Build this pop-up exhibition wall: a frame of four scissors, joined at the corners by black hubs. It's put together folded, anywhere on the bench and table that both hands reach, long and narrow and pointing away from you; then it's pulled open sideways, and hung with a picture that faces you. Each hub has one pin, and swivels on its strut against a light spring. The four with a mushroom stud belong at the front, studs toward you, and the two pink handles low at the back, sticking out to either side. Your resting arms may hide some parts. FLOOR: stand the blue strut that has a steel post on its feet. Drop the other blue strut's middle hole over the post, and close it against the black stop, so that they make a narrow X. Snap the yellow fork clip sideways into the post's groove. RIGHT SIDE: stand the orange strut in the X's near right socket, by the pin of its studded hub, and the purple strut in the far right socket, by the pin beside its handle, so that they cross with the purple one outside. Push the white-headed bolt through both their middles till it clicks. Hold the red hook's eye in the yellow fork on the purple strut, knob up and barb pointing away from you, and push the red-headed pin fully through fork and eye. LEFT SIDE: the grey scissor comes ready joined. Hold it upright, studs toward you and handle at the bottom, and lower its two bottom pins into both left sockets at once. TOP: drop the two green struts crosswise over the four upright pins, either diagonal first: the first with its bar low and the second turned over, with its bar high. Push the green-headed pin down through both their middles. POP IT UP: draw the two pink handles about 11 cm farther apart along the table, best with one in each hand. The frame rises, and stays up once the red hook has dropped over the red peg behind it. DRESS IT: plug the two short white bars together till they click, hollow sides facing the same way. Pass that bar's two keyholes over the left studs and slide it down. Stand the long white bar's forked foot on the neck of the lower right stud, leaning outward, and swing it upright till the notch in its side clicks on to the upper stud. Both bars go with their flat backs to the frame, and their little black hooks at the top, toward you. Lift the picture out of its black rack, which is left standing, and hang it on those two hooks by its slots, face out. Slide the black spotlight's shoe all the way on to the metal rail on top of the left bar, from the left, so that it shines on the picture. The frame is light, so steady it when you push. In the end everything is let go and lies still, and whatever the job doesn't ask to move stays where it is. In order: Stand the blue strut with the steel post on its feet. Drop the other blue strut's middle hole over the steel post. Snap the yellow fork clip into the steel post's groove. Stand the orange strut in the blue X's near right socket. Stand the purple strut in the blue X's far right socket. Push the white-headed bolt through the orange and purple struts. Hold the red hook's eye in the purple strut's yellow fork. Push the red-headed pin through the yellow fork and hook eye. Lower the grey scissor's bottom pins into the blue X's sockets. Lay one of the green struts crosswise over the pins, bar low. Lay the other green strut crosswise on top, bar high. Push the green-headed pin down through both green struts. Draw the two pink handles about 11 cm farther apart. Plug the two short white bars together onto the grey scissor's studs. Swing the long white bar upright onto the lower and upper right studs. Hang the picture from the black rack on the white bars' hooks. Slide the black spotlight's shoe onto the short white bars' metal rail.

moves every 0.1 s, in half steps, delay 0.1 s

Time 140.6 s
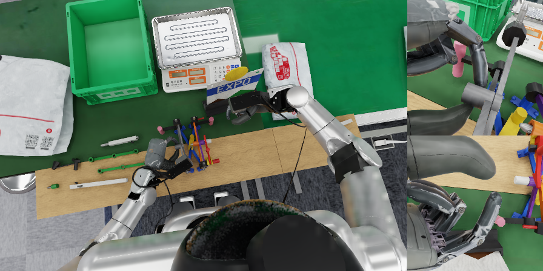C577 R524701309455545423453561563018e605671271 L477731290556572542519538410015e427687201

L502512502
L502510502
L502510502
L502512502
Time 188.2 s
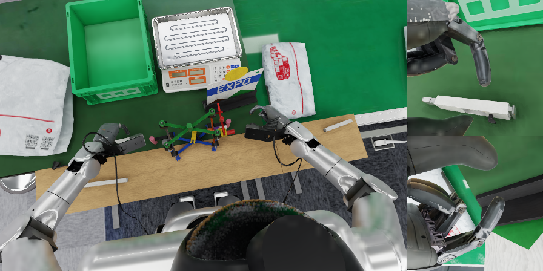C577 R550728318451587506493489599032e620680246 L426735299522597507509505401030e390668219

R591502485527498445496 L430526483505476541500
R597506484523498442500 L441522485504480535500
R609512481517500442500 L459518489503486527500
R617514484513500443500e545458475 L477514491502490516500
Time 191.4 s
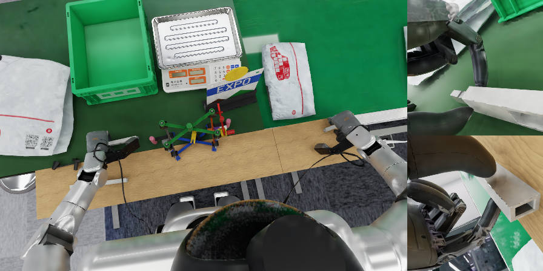C577 R634748315547586518465500594021e639662243 L408749297486598513526517405018e401677213

R502508502 L500502500500500500483
R500504502 L498500500500500500483
R498502500500500500480 L498494502500500502489
R500502500500500500480 L498488502500498502489
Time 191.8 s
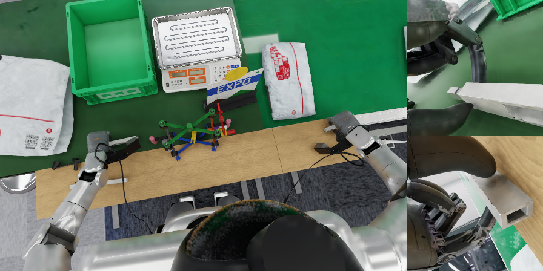C577 R635749315547586518465500594013e638663244 L408749297486598513525516405013e401677213

R500494500500500500489 L498472502500498500489
R500490500500500500489 L496464500e493498479
R502490500500500500489 L494472499e498502482
R504478499 L501484494
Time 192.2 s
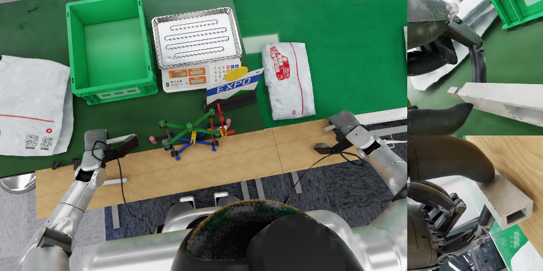C577 R635748315547586518464500593013e639662244 L408743297485598513526517405013e400677211

R502462500 L502480496
R506466501 L496484501
R506478501 L496494501
R504486500
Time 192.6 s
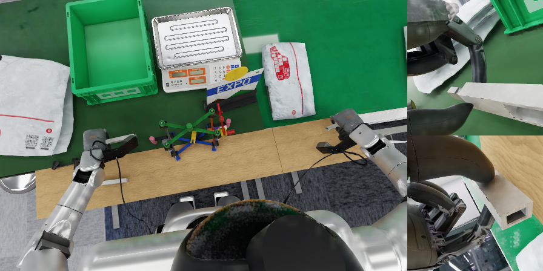C577 R634743315547586518464500593013e642658242 L408741297486598513526516405013e399677209

R504484502 Le513508492
R504490500 Le515510492
R504494500 L506504497
hold
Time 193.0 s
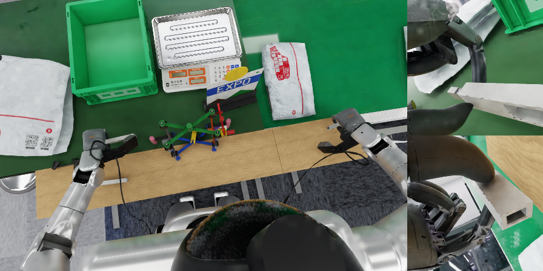C577 R635741315547586518464500593013e643657242 L408741297486598513526516405013e400678209

L496498501
hold
hold
hold
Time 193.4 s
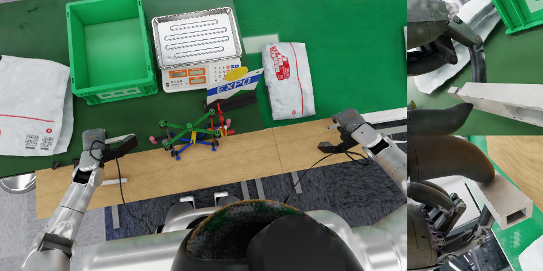C577 R635741315547586518464500593013e643657242 L408741297486598513526516405013e401678208

hold
hold
R484488498505504507490 L508482499502502496490
R466476498510508513490 L517464496505504493490
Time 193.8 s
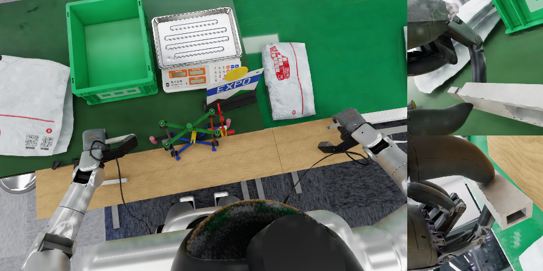C577 R634740315547587519465499594013e643656241 L408740297486598513526517405013e400678208

R435456490519510525490 L533432492510508483490
R411440485526512535490 L546406488513510475490
R394434479528508538490 L557392483518514472490
R388432480528506538490 L563390480518514470490e492494453
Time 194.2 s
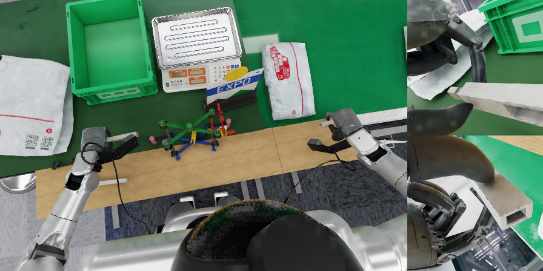C577 R616727314528590533477473594013e646653237 L419721296505597524522522405013e397676201

R381432481526502537490 L567392478518516466490e501498456
R381434481526500535490 L575394477519516462490
R377436483526496535490 L578396475519516462490
R373438484524494535490e475558477 L578396475521516462490
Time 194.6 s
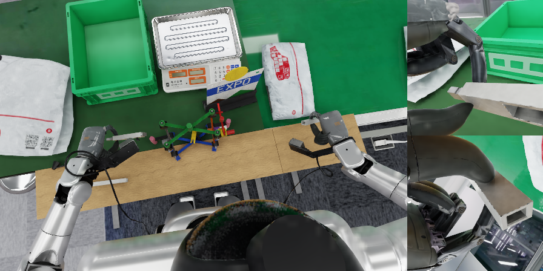C577 R592712311505586550488450586013e645656233 L434698291533588535518530406013e397675194

R373436486522492535490e465572474 L582398476523518461490
R373442482520490535490 L586400476523518459490
R371442484518486532490 L589404479526518455490
R369438488518484532490 L593406479526518453490
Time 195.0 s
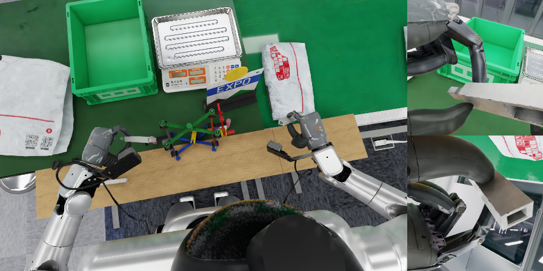C577 R567699308482576563495436576013e637669230 L451676287562566543517542411013e401678191

R369438488516480530490e423584488 L601412478526520451490
R367438488514478530490e411584489 L603414480529522447490
R369442486508478531490 L604422489529522445490
R367440486506472529490 L601430494529522445490
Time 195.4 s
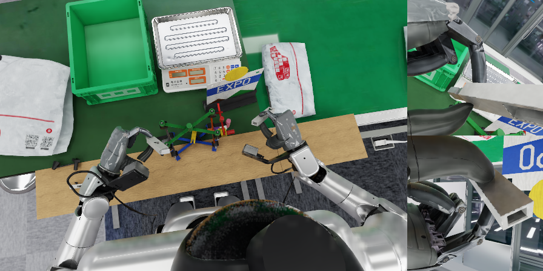C577 R543689306460565565498428570013e625681231 L470661283584535541519551416013e412682192

R367438488505468529490 L593446499526520449490
R367440488502466531490e406536543 L582458504524518453490
R367440486496462530490e402528544 L558474507516512468490
R367442482490458531490 L537486509509508479490
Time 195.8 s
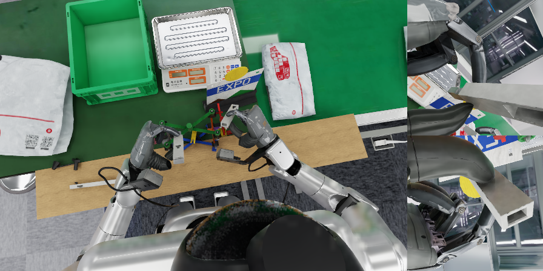C577 R517678303434554553496427569013e608689238 L488652282595498531526558423013e428687198

R379448481486460529490 L518492504505504489490
R393454483483462524490 L506496503
R427468487488470517490
R455478490493480511490
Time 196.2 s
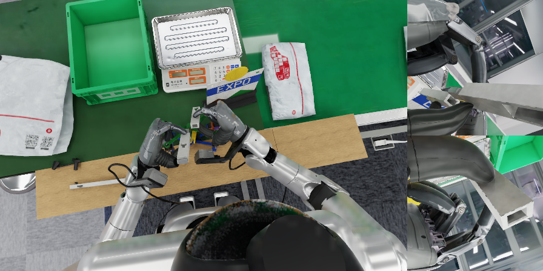C577 R494670299414544526489434575013e592691247 L491651282595490528528559424013e432688200

R478490495496492503490
R490494497
R496496498
R496498498
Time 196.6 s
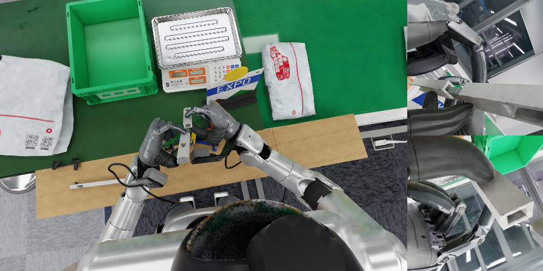C577 R491668299412542520486437576013e588691249 L491651283595490528529559424013e432688200

R496498498
hold
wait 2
L502500500500498502490
L502500502500496502490
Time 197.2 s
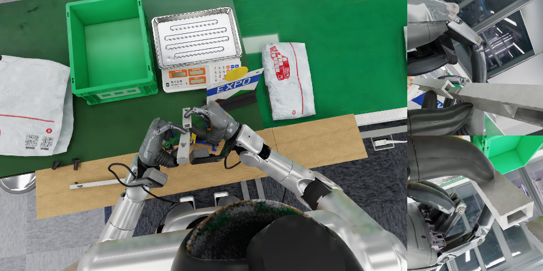C577 R490668298411542519486436576013e588691249 L491651283595490528529559424013e432688200

L503500504500494502490
L503502506500492504490
L503502506498492504490
L503502506498492502490
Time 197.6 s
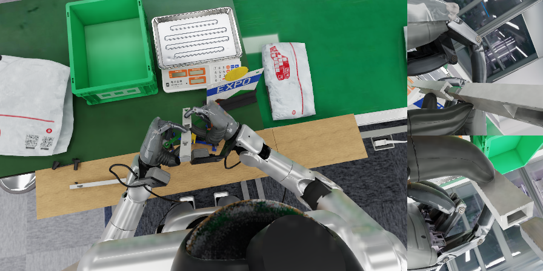C577 R490668298411542519486436576013e588691249 L491651284594492532531559426013e433688200

L501504504
L501504504
L500504502
hold
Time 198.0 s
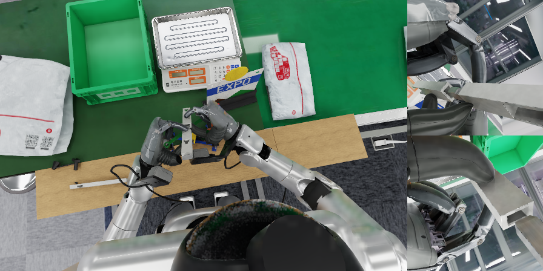C577 R490668298411542519486436576013e588691249 L492651285594492535532559426013e434688200

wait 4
L500504504
L499506506502500502490
L499508508
L499508510
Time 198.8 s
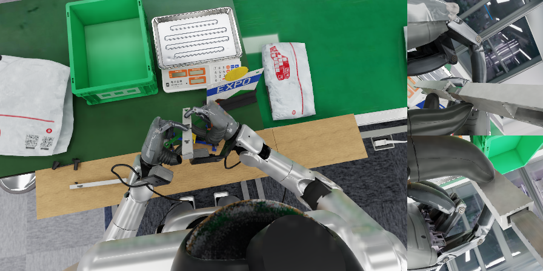C577 R490668298411542519486436576013e588691249 L492652285594493535532559426013e434688200

L499506508
L499506508
L499508510
L499510510
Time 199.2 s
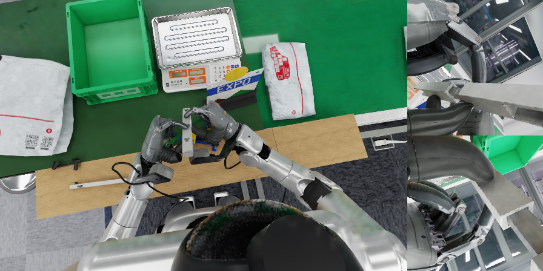C577 R490668298411542519486436576013e588691249 L492654287593493535532560427013e434688202

L499506506
L499504506
L499508508
L499510510
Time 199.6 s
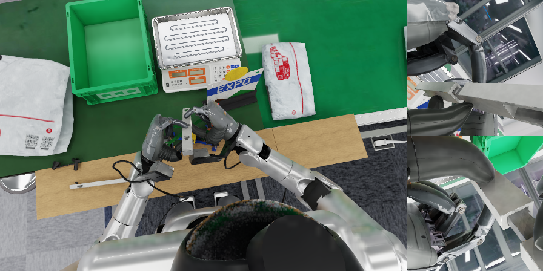C577 R490668298411542519486436576013e588691249 L491655288594493535532560427013e435688203

L499506506
L499506506
L499510510
L499512512e490500513
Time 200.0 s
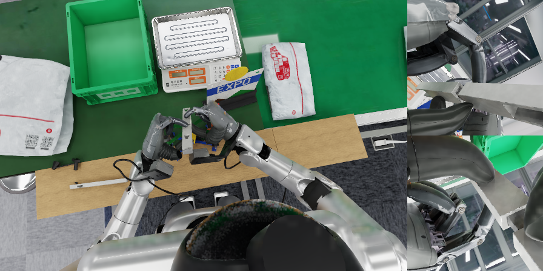C577 R490668298412542520486436576013e588691249 L491656289594493534532560427013e435688204

L499510510e489500511
R499498496 L497512510
R499496494 L497516512
R497496494 L500500500500500500490
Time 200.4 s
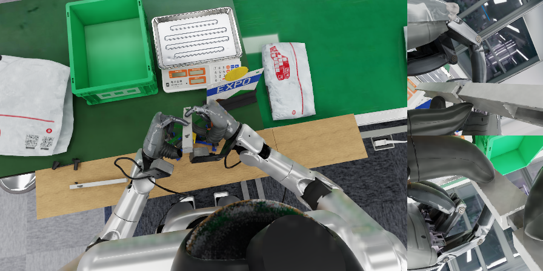C577 R490669299412543520486437576013e588691249 L492657290594492534531561427013e434688205

R497494494 L500500500
R497494494
R497498494 L500504502
R497498494 L500504502
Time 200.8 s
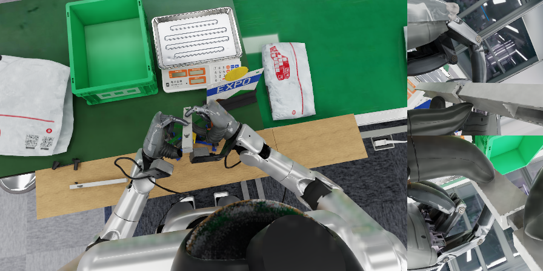C577 R490668299412543520487436576013e588690249 L492656289594491534532561427013e434688205

R497498494 L500506504
R497498494 L499508506
R497498494 L499514510
R497496494 L499516512498502504490
R497496492 L499516512
R495494489 L496518514
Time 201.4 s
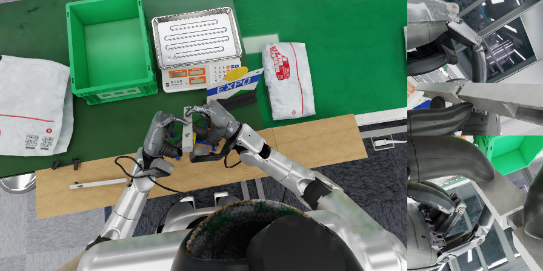C577 R491669300412543521487437576013e588691249 L492657290594491532531562428013e434688206

R495494489 L496520514494500503490
R495494489 L496518514494500503490
R497496496 L499510508
R497496494 L499512510
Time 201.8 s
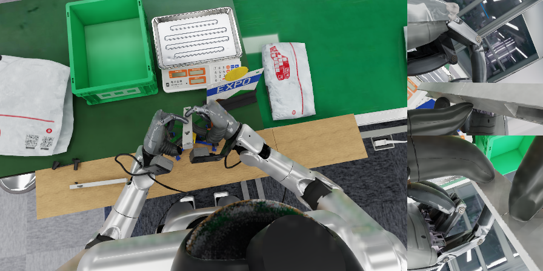C577 R491668299412543520487437576013e588691249 L492659292594492532530561427013e433687208

R497496494 L497512508e489498509
R497496494 L497512508e489498507
R497496492 L497512506
R497494492 L497510506
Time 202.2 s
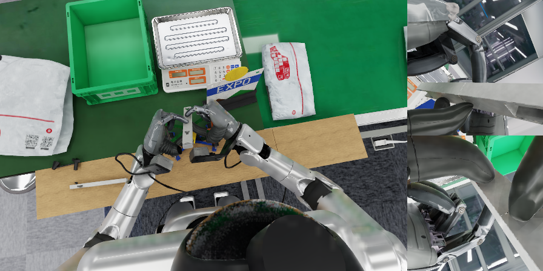C577 R491668299412543520487437576013e588691249 L492659292595492532530561427013e432687208

R497494492 L497510506
R497494492 L497510506
R497494492 L497510506
R497494492 L497510506
R497494492 L497508506
R497494492 L498506504
R497494492 L498504502
R497494492 L498502500
R497496494 L498502500
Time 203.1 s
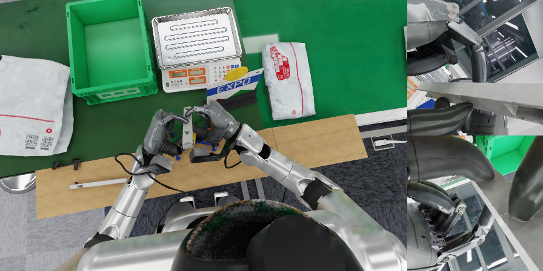C577 R491668299412543520487437576013e588691249 L492659292595493532530561426013e432687208

R497498494 L498502500
R497498496
R499500496 L500504502
R499500496 L500504502
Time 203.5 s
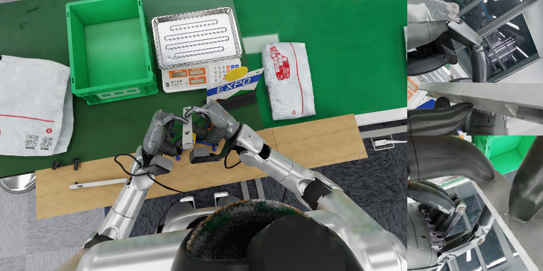C577 R490668299412542520487436576013e588691249 L492658291594493532530561426013e431687207

R499500496 L500504502
R499500496 L500504502
R499500496 L500506502
R499500496 L500504502
R499500496 L500504502
R499500496500498500519 L488504499501492506490
R499500496500498500519 L476502495504484513490
R513494496500498500514 L444506481508466519490
R529492497498500500505 L426506463511456524490
R545486495 L417530439500458516490
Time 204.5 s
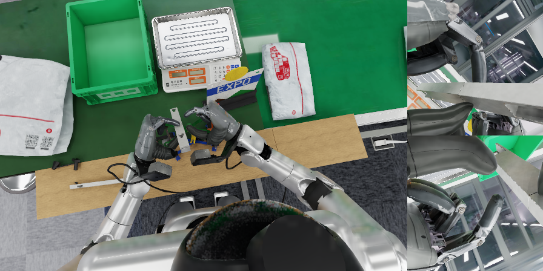C577 R492665297411541518486436575025e590690248 L482658288585502552536570438013e428686197

R553486494 L415548421491462507490
R548500486496506501500 L435582421474476495490
R541514479493508507500 L456604428462492483490e517466391
R544544451480504514500 L484622452453508474490e522476432
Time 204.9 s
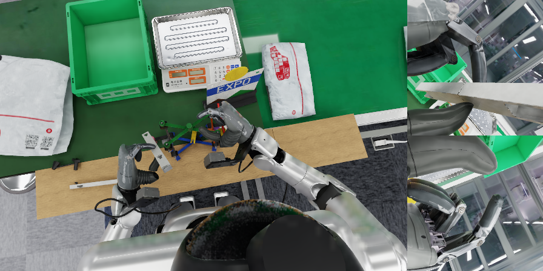C577 R500663294410539520489436576025e597691245 L469670275575508566548563439013e425683179

R551566432470500516500 L506632470448516465490
R538596420461484509496 L519630494452522468490
R526612417455472503500 L529624510453526470490
R525614427455464492500 L531600526463524475490
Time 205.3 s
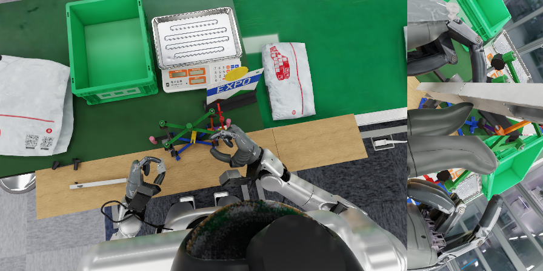C577 R508675280405532505489453588025e605692231 L470697270585511552549524416013e428682174

R524610434455456488500 L531582530472520478490
R530594451462456485500 L523552525484514486490
R535580464466460482500 L516528520491510493490
R531552480478472485500 L509508511497504496490
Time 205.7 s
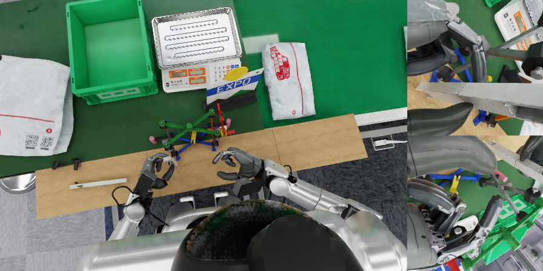C577 R514697266414533461455487588025e614688230 L475714275592509538538500408013e429685184

R523534491487482490500 L503500504
R512518497493492495500
R506510501
R502506500
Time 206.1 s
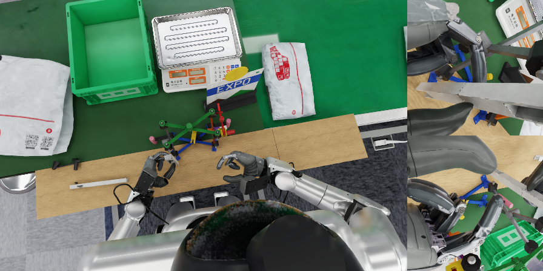C577 R516700265418534453448493585025e617687232 L476714275592508538538499408013e429686185

R502506500
R502506500
R502506500
R502504500
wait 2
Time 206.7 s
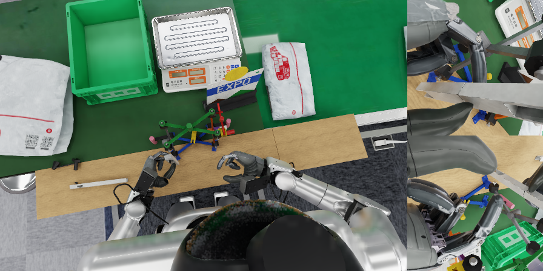C577 R517701265419534453448494585025e617686232 L476713275592508538538500408013e429686185

hold
L500498502
L500496504
L499494508
L499494512500502500490
L499496510
L497498510
